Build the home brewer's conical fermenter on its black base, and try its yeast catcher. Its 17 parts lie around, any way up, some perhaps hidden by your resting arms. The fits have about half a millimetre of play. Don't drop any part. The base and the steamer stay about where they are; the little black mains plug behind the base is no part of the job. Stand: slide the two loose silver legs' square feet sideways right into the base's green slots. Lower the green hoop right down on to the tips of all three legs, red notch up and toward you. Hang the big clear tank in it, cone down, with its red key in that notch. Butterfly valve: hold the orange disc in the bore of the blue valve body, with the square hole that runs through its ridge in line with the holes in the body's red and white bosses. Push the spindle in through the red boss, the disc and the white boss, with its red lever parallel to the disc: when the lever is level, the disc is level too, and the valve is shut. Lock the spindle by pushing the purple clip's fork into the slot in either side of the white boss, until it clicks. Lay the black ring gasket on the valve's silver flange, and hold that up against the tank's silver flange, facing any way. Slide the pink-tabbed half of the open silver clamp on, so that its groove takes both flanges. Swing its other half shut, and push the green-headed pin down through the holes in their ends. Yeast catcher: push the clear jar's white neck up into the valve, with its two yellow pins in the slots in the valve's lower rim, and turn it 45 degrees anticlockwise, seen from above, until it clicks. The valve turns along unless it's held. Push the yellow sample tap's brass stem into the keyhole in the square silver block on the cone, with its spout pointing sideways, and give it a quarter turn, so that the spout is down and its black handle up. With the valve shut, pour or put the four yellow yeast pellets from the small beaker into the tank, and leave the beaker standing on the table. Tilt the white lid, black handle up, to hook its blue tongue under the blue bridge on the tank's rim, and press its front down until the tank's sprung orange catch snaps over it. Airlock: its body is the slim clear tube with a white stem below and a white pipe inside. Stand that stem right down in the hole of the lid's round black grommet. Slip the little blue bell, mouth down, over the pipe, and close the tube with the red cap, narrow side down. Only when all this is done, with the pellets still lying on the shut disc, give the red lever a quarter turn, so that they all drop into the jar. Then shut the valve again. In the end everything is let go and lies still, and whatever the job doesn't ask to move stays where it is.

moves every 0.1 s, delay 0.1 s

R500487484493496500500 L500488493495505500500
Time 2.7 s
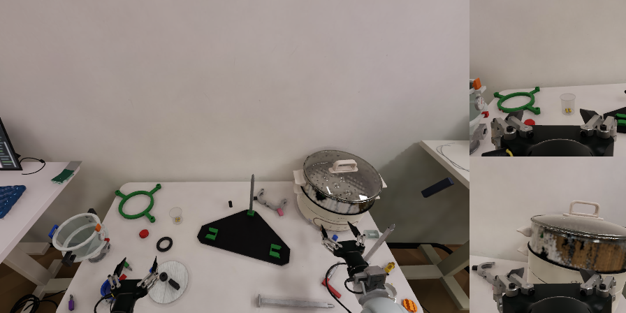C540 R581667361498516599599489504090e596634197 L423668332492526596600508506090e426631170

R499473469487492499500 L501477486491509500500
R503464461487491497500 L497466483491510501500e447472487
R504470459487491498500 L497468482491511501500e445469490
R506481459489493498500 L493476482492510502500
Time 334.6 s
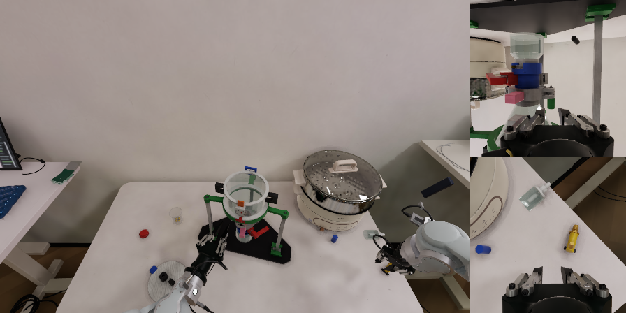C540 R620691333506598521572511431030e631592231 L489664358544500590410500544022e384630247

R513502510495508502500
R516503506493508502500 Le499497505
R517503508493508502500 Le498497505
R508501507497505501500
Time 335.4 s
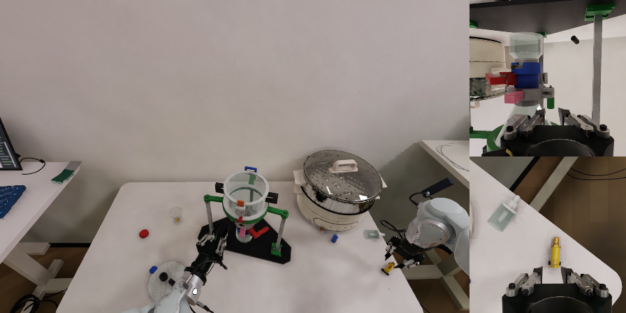C540 R630693335505600506559502419030e627599243 L489664358544500590410500544022e384630248

R506501504497504501500
R505502504497503501500
R505502503498503501500e498496511
R503502503e500493509
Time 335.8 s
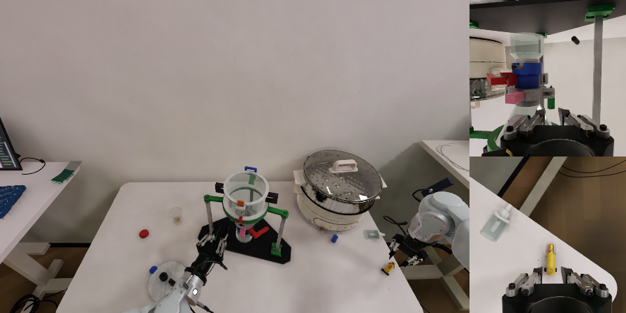C540 R632694336504600502555499417030e626600246 L489664357544500590410500544022e384630248

R504499502
R503498501
hold
hold
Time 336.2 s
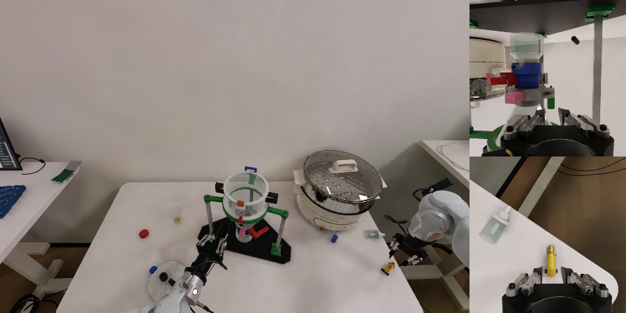C540 R633694336504600501555499416030e626599248 L489664358544500590410500544022e384630248

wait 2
R501508501
R501515501
R500518499
R498516498
R499510498
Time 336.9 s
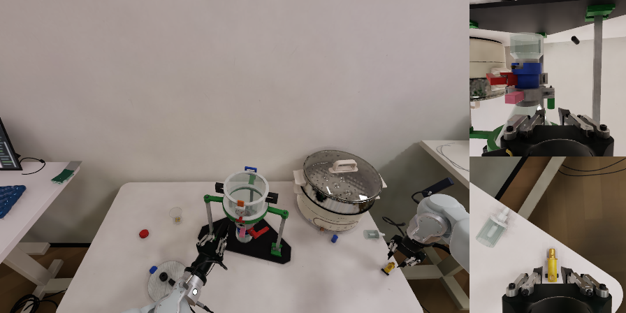C540 R634699337504600502554499416030e625600248 L489664358544500590410500544022e384630248

R499508498e501496501
R499509498e502495501
R502508499
R502506500
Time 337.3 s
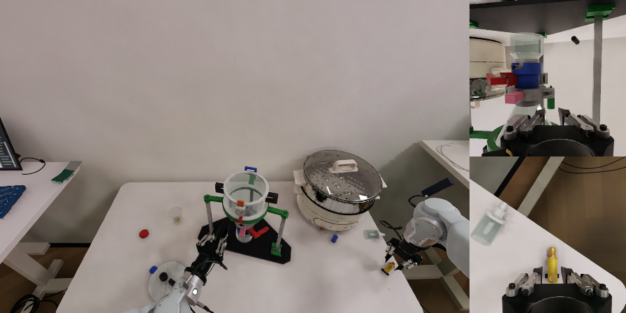C540 R633702336504600501555499416030e625600249 L489664358544500590410500544022e384630248

R501507501
R499507501
R499505500
R498503499
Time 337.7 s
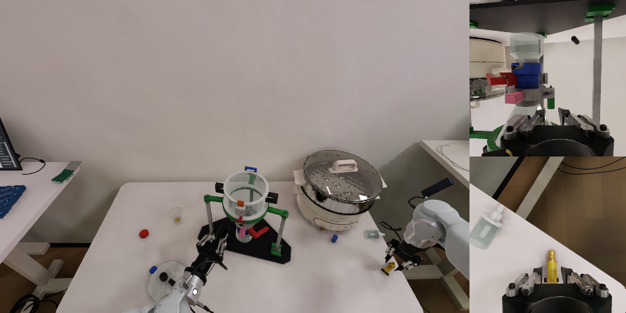C540 R634704337504600502554499416030e624600250 L489664358544500590410500544022e384630248

R499502499
R499502499
R499502499
R499502499
R499501499
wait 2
R500500500501500500469
R500500500501500500469
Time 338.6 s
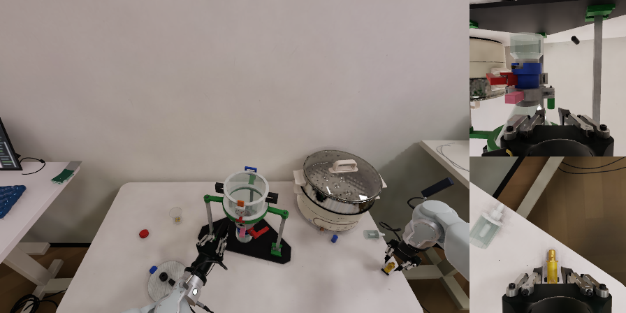C540 R633704337504600502555500416020e624601250 L489664358544500590410500544022e384630248

R501500499500500499479
R501499500500500499485
R500499501500500500485
R499500501501500500485
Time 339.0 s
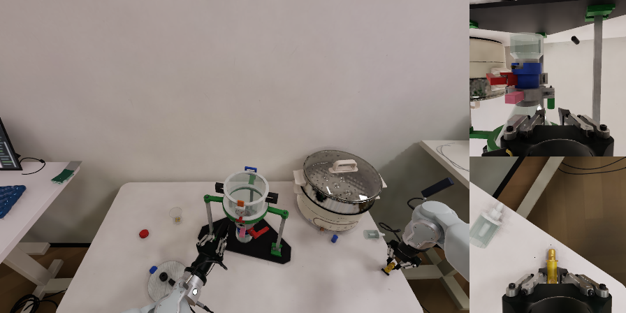C540 R634704336504600502555499416015e624601250 L489664358544500590410500544022e384630248

hold
hold
hold
hold
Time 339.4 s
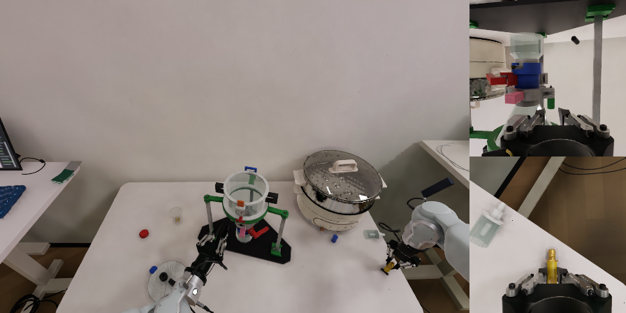C540 R633704337504600502555500416015e625599249 L489664358544500590410500544022e383628247

R501484500 L500484495497502495509
R500468500 L500469490494504490509
R488465503504499503490 L501468488494505490506
R475471503508498505490 L503478488494505491500
R473481498508497505490 L502486490495504492500
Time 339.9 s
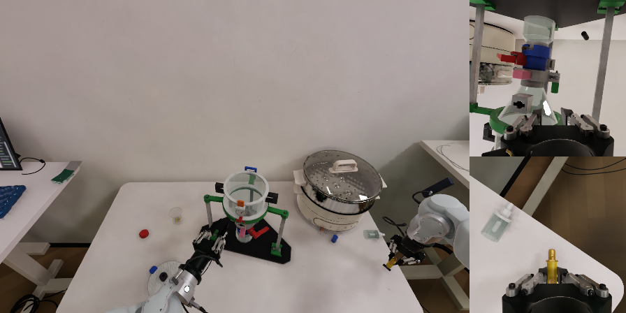C540 R628693337500600507555506417015e628595245 L489655354549503587414516548030e378624246

R472487494507497506490 L501490490495504491500
R468489495508497507490 L501494488494504490500e493496487
R469491495508497506490 L500495489494504491500e494497486
R468491493508496506490 L500496489494504492500
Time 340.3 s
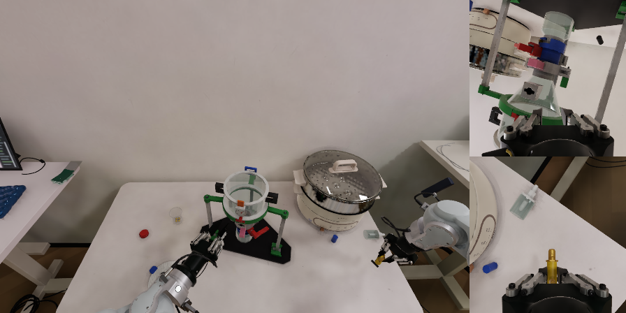C540 R615688337491598519557521421015e631589237 L489652349554503584420531550030e374621243

R466491494508496507490 L499497491495503492500
R466491493508497507490 L500498491495503492500
R466491494509497507490 L500500490495504493500
R465491493509496507490 L500499490495504493500
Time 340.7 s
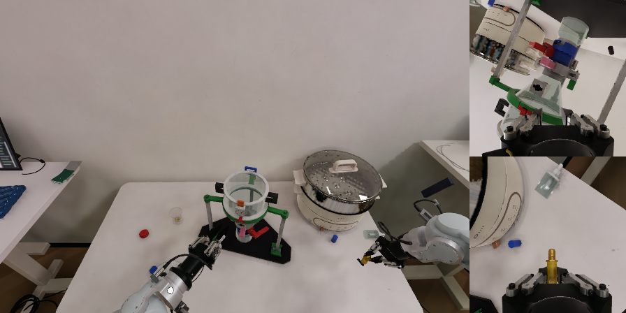C540 R601684337480593532558538427015e634582231 L489652346558504581426544551030e372620240

R465493492508496507490e503487487 L500500491495503493500e498501487
R465493492507497507490e502489489 L500499490495503492500e499502486
R464493493508497507490 L499500490494503492500
R464493493508497507490 L499500490495504492500
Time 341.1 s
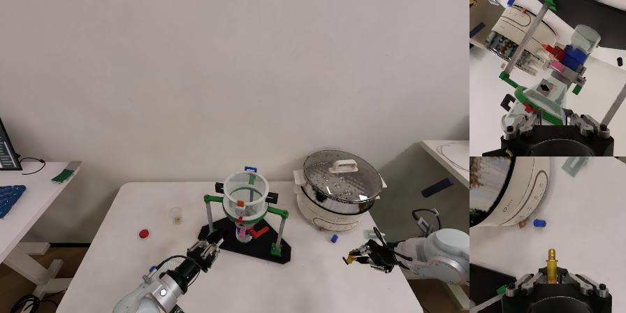C540 R587680336469585543556552436015e635577226 L489652342562503578434556550030e371618237

R464493492508496507490 L500500490495504492500
R464493492508496507490 L499502491495503492500
R464493493508497507490 L499501491495504492500e499501489
R463493493508497507490 L499502490494504493500e499501488
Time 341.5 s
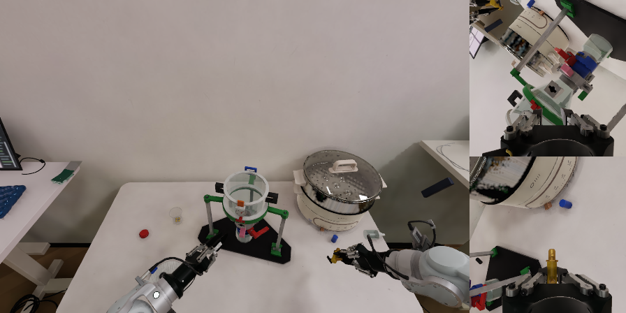C540 R573676335459575552553566446015e635574225 L489651338567501574444567550030e369617234

R462492493508496508490 L498502491494503493500
R462492493509496508490 L499500490495503492500
R463493494509497508490 L500500490495504492500
R460493493508497508490 L499502490494504492500
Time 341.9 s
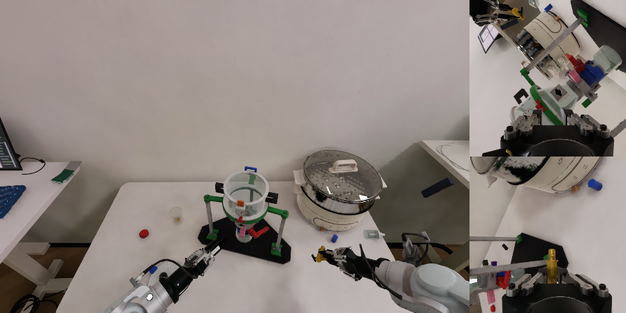C540 R559672334450563559548577458015e635575225 L488651335571499571455576546030e369616231

R461493494508497508490 L499502491494503492500
R460492494508496508490 L499502491494503493500
R460492494508496508490 L499501491495504493500
R460491495509497509490 L499501491495504493500
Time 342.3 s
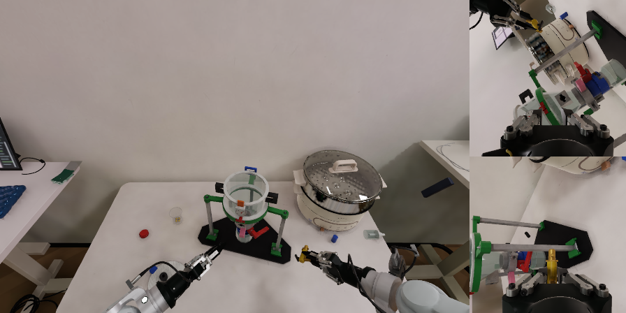C540 R544668333441550564542586471015e634581225 L488651331574497567466584542030e368616230

R460491495509497509490 L499502491495503493500
R460492494508497509490 L499502491495503493500
R460491495508497509490e491535495 L499502491495503493500
R460491495508497509490e489538495 L499503490494504492500
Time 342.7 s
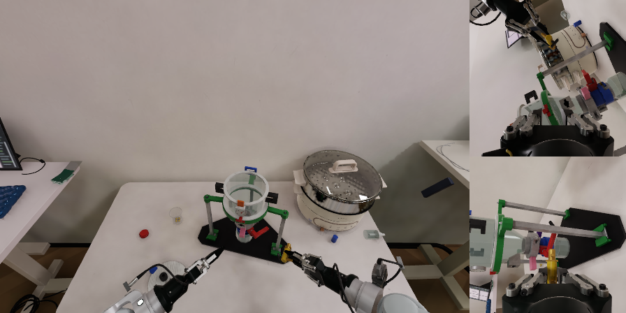C540 R529664332434534567533593485015e632591225 L488651328577494564477590536030e368615229

R461491496509497509490 L499503489493504491500
R462491496509497508490 L498504489493504491500
R462491497508497509490 L499505489494504491500
R462490497508497509490 L499507490494504492500
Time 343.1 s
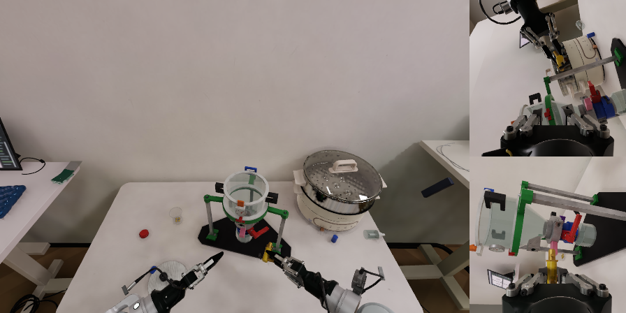C540 R515660330428518567523597499015e627604225 L487651324579489560491595529030e368615228

R465491498508498508490 L500507490494503493500
R476493500506499505490 L500505494496502495500
R480494500504499505490 L500506494497502496500
R482493500505499505490 L500507495498502496500
